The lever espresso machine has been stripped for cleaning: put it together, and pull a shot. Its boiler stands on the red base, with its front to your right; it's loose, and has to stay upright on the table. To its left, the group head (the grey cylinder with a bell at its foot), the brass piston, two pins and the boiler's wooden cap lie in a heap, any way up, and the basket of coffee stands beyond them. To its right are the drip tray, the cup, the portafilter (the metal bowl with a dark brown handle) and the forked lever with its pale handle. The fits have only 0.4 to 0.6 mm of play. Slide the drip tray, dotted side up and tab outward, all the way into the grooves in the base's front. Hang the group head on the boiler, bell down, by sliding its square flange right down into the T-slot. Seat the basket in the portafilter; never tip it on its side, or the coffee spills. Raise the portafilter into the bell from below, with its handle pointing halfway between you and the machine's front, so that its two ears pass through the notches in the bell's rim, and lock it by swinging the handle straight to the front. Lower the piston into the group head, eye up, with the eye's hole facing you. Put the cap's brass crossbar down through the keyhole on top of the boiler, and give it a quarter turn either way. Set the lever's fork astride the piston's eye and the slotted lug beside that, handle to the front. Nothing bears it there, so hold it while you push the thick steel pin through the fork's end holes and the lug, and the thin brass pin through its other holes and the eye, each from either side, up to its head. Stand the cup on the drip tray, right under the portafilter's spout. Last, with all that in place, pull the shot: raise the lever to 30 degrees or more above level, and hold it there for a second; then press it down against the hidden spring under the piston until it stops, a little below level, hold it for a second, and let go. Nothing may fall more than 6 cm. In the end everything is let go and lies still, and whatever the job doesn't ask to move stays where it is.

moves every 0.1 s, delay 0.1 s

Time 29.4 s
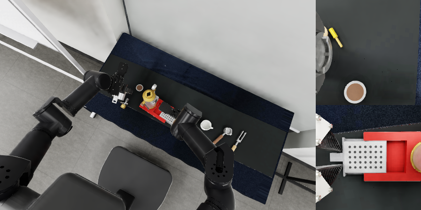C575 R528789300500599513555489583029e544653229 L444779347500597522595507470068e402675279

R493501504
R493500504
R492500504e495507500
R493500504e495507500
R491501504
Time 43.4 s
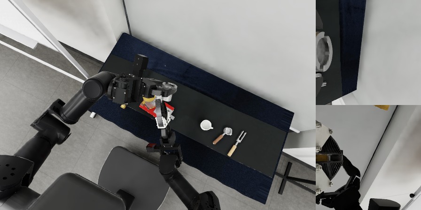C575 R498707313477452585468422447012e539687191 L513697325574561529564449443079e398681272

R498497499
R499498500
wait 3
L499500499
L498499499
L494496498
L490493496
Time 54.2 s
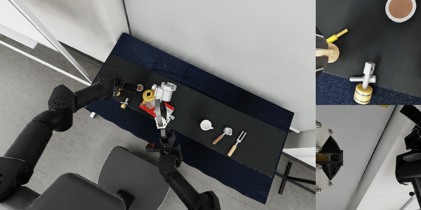C575 R497706313477451584469422446012e539686191 L431786345485599504474500403012e408669284

L500500500500500500489
L500500500500500500489
L500495500
L500491500
L501482501
L503474502
L503477502
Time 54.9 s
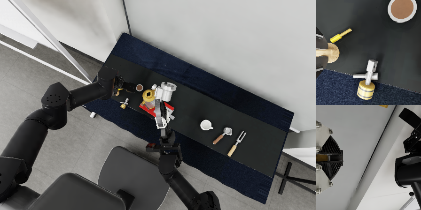C575 R497706313477451584469422446012e539686191 L430782344485599504475500403012e403667286

L504483502
L503492501
L501496502
L500499501
hold
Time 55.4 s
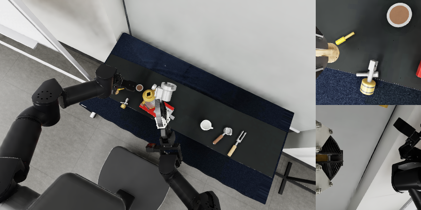C575 R497706313477451584469422446012e539686191 L431777344485599504474500403012e398664288

L499499502
L499499502
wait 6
R501502502498500500490 L501497498500502500490
R503504503497500500490 L502495496500503500490
R505509506494500501490 L506490490500507500490
R507514508491500502490 L508486486500511500490
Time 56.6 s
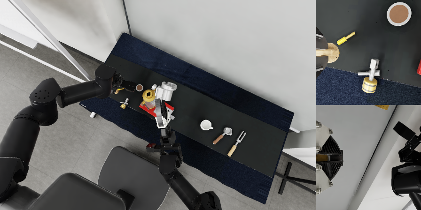C575 R498708314477454586469420448012e541685191 L431775344485599505471500404012e396663288

R510518511487499503490 L511480481500516500490
R512521514485499503490 L512476477500518500490
R514522516484499503490 L514474474499519499490
R513522516483499503490 L514474474499520499490
R508512510490499502490 L509483484500512499490
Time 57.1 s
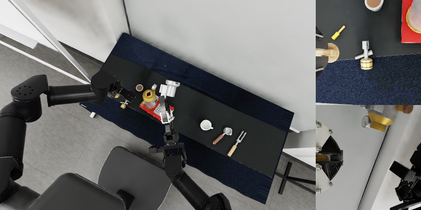C575 R503719320478476595473408470012e548680190 L435764334487599509445500416012e385656290

R509511510490499502490 L509484484500512500490
R510520514485499503490 L510479481500517500490
R516523516483500503490 L515475479499520499490
R516520517483500503490 L516475481500520499490
R513520517484499503490 L518477485500520500490
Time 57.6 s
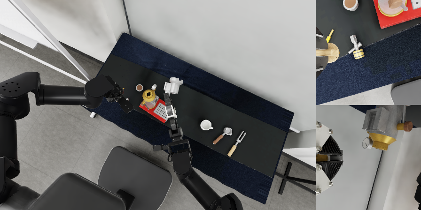C575 R508729326478497597477403492012e555674190 L440755326489599511426500433012e379650291

R513518517485499503490 L519479487500520500490
R513516515487500502490 L521480491500520500490
R512512513489500502490 L521481492500520500490
R509506509493500501490 L521481493500520499490e504494503
R507503507496500500490 L521480493500520499490e504494503
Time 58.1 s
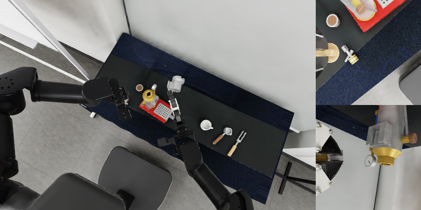C575 R513739333476523594481404518012e559667194 L449745321494599514407499462012e378644294

R504501504 L522481495500519500490
R502500502 L524481497500519500490
L526483501500519499490
L526485504500519499490
L527487508500519500490
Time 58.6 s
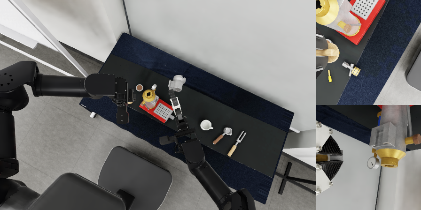C575 R514740334476526593481404522012e559666195 L461735319500599514400500501012e384639296

L528488510500519500490
L529489512500519500490
L529489513500519500490
L527490513501517500490
L523492512501514500490
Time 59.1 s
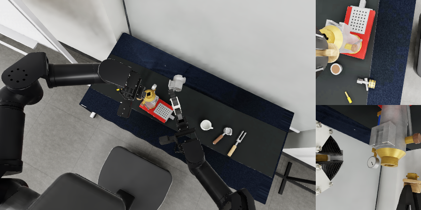C575 R514740334476526594481404521012e559666195 L475730323505599513406500535012e398635299

L517495508500510500490
L513499506500508500490
L511502505500508500490
L510503504500507500490
L506501503500503500490
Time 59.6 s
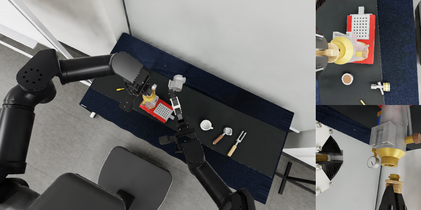C575 R514740335476526594481404521012e559666195 L483729327507599512414500552012e409633299

L504503501500502500490
L504505500
L505507500500502500490
L503506499
L501506498
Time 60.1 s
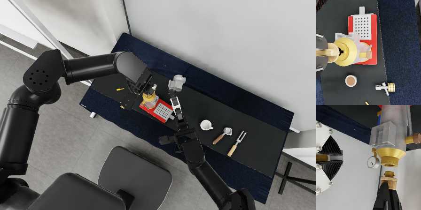C575 R514740335476526594481404521012e559666195 L485730328508599513416500554012e413633298

L500506498
L501505497
L501503497
L502501498
L501501498
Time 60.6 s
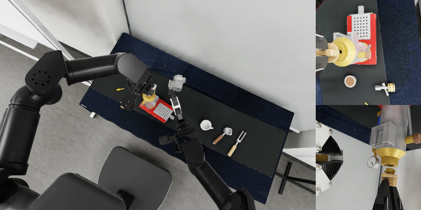C575 R514740335476526594481404521012e559666195 L485732328507599512416499555012e414634298

L501501498
L501501498
L501501498
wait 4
L501501500
L501503500
L500503501
L499504502500501499490
L500503501
L498502501
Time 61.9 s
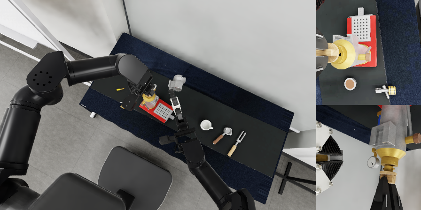C575 R514740335476526594481404521012e559666195 L486733328509599512417501555012e414634298

L498502501
L498502501
L498502501
L497501501
L498501502
L498501502
L499502502
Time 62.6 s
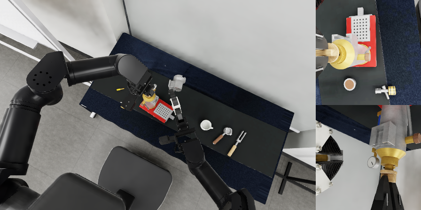C575 R514740335476526594481404521012e559666195 L485734328509599512417501556012e414634298

L500502502
L500502500
L499502498
L498502498
L498503498
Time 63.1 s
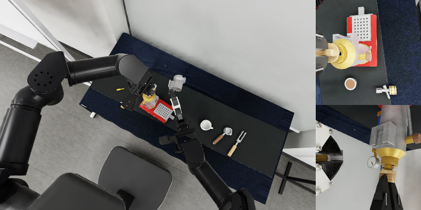C575 R514740335476526594481404521012e559666195 L486734328509599512417501556012e415634298

L498503499
L498503499
L498504500
L499505500
L499506500
L500500500
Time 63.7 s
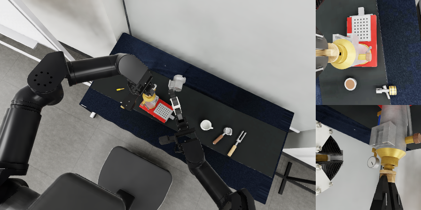C575 R514740335476526594481404521012e559666195 L486734328509599512417501556012e415634298

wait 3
L499500500
L499499500
L498498500
L497497500501500500490
L498498500
L500498500
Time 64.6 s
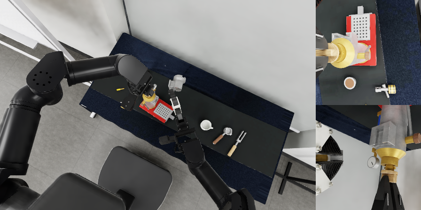C575 R514740335476526594481404521012e559666195 L485734328508599512417500556012e414634298

L500498501
L500498502
L500498502
L500498502
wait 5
L500500500
L501501500
L501501500500499500490
hold
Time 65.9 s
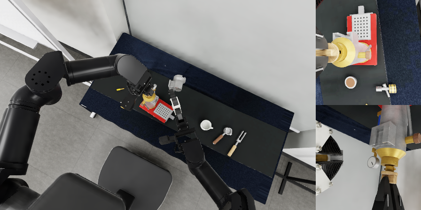C575 R514740335476526594481404521012e559666195 L485733328509599513417500555012e413634298

L501502499
L500503498
L500503499
hold
L501501501
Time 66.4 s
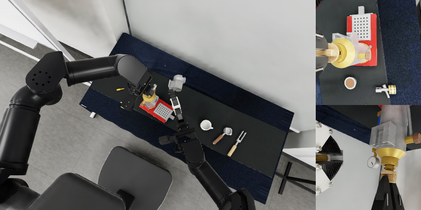C575 R514740335476526594481404521012e559666195 L485734328509599513417500555012e414634298

L501502500
L500502499
L498502499
L498502499
L497502500
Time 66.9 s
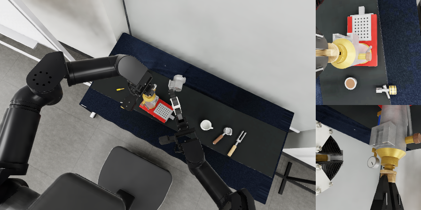C575 R514740335476526594481404521012e559666195 L485734328509599513417500555012e414635298

L497502500
L498502501
L499502501
L499502501
L500503499
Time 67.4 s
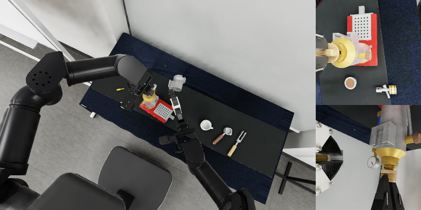C575 R514740335476526594481404521012e559666195 L485734328509599513416500555012e414635298

L500503500
L500504500
L500504500
L500504500
L499504500
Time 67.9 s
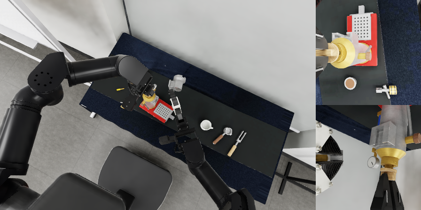C575 R514740335476526594481404521012e559666195 L485735328509599513416500555012e414635298

L499504500
L500505500
L500505500
L500505500
L500505500
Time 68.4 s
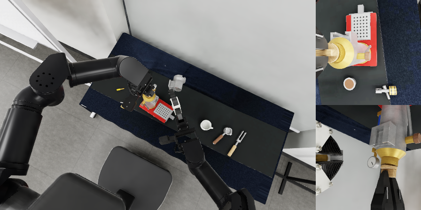C575 R514740335476526594481404521012e559666195 L485737328509599513417500555012e415636298

L500503500
hold
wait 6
L500502500500497500490
L500501500500494500490
L499501500500488500490
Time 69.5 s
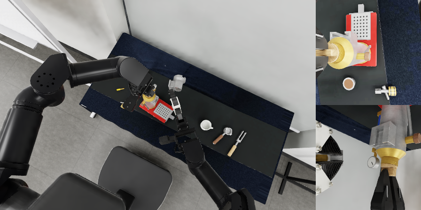C575 R514740335476526594481404521012e559666195 L485737328508599513415500553012e415637297

L500501500500484500490
L500501500500482500490
L500501500500481500490
L500501500500481499490
L500501500500481499490
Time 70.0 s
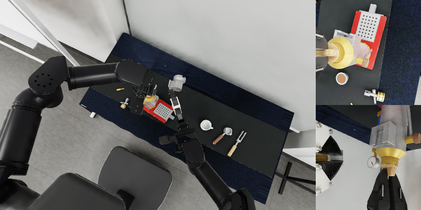C575 R514740335476526594481404521012e559666195 L485737328504599515404499526012e412640297

L499501500500481500490
L499501500500481500490
L500501500500480500490
L499501500500480500490
L499501500500481500490
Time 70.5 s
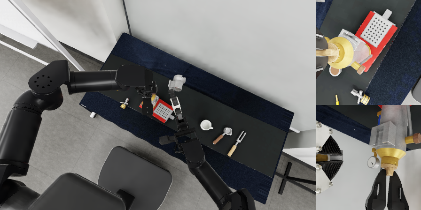C575 R514740335476526594481404521012e559666195 L485737328498599516400499492012e410643297

L499501500500481500490
L499501500500481500490
L499501500500481500490e503512495
L499501500500481500490e504512495
L500501499500480500490
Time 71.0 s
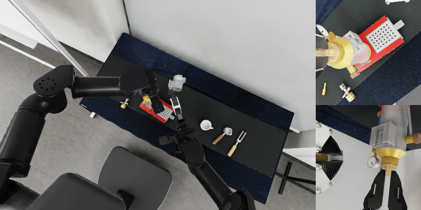C575 R514740335476526594481404521012e559666195 L485737328493599514409500459012e412648295

L499501500500480500490
L499501500500481500490
L499501500500481500490
L499501500500480500490
L499501500499481500490
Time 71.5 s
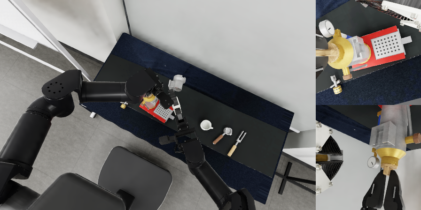C575 R514740335476526594481404521012e559666195 L485737328489599512426500433012e416651293

L499501500499482500490
L499501500500487500490
L499501500500491500490
L499501500500496500490
hold
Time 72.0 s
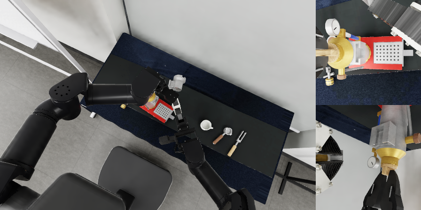C575 R514740335476526594481404521012e559666195 L485737328487599508445500416012e421653291

hold
hold
L499501500500499500515
L499501500500499500515
L499501499500500500513
L500500500500500500506
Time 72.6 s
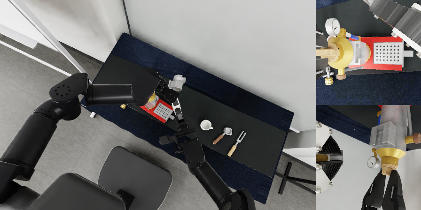C575 R514740335476526594481404521012e559666195 L485737328487599508447500415019e422653291

L500499500
hold
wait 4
R499499498499501501490
R497498496498501502490 L500498500
R494494490495502504490 L501493500
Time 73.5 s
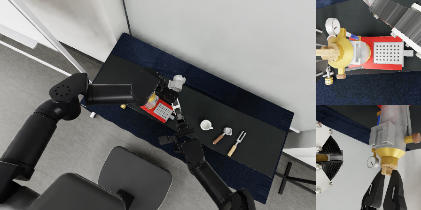C575 R514740334476527593482404522012e560665195 L485737328487599508447500415024e421653291

R493492486491504505490 L502488500
R487486481488505506490 L503482500
R482481479487505508490 L503478499
R479478476487506509490 L502478500502501499500
R480479476486506509490 L500479500504502498500
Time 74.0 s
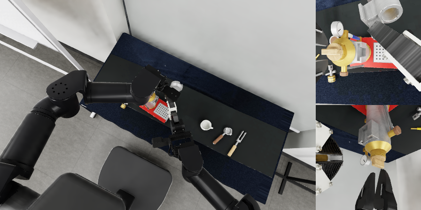C575 R509737325480543588494410543012e564661190 L486730327487599508447500415024e420650292

R480480478485506510490 L496484499506503496500
R481480481486506509490 L495488499509504494500
R485482486486506509490 L491495499511506492500
R485485489485506509490 L489499497512507491500e465503504
R487486494486506509490 L485502496512506492500e463506502
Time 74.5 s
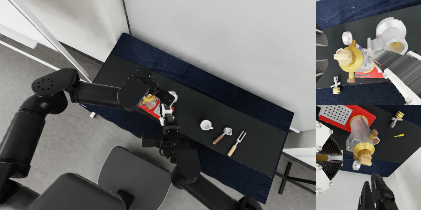C575 R502731315482562576511424564012e566657189 L484723329496597523443516420024e411648295

R487485498487506509490e493503520 L486502495513507492500
R489488499486506509490 L486503495513507491500
R490489499485507509490 L485504494513507491500
R492491501485507509490 L486506495513507491500
R494491506486507509490 L485509495512507491500
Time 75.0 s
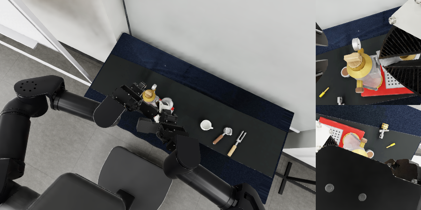C575 R496727310479580556531451582012e562657201 L477722329517586549440548436024e391653293

R497494510486506509490 L484516495512506491500
R499497512485507509490 L484520495513506492500
R503499516485507509490 L484527493512506493500
R503501518485507509490 L484529494511506493500
R503500513491505505490 L488521495505503496500
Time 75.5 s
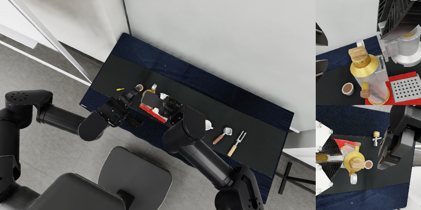C575 R495726314471589535546481587012e556654216 L471729329536566566444572459024e375661284

R502501511491504505490 L490517498504502497500
R500505509487504507490 L495512501507503495500
R502504509491504505490 L491515499503502498500
R502505508494503503490 L494511498501501500500
R499509504493502504490 L498504501502500499500
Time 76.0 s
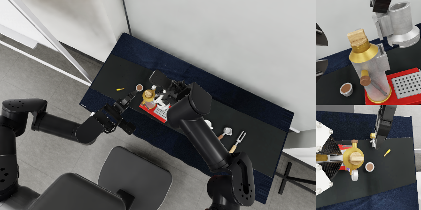C575 R496727320466591523553499585012e549650226 L467736328543558569446578468024e369665278

R499509504494502504490 L497505499502500499500
R500508502496502502490 L498504499
R500508499497501501490 L499502500
R498508498
R499507498498500501490
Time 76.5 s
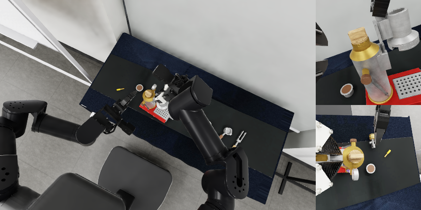C575 R496731322463591518556506583012e545650230 L467737328544556570447579470024e368666277

R498507498
R498508497
R498506497
R499504497
R499503497
